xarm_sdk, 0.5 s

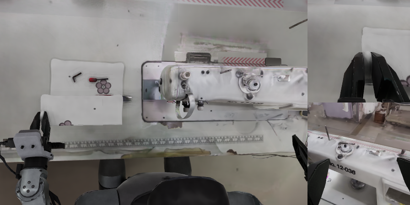R 170 -272 308, 87 40 -28, 41 -91 -3, 82. L 167 289 92, 89 4 -45, 5 -100 1, 9. Camera 207 118 752, 1 -15 -99, 5 -99 15
right.set_servo_cartesian([170.2, -272.3, 308.1, -174.4, -73.6, 19.1])
right.set_gripper_position(850)
left.set_servo_cartesian([167.2, 289.0, 92.1, 179.2, -63.5, 3.7])
left.set_gripper_position(97)

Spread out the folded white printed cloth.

right.set_servo_cartesian([170.2, -272.2, 308.1, -174.5, -73.5, 19.2])
left.set_servo_cartesian([149.6, 286.2, 69.8, 180.3, -63.1, 2.1])
left.set_gripper_position(0)
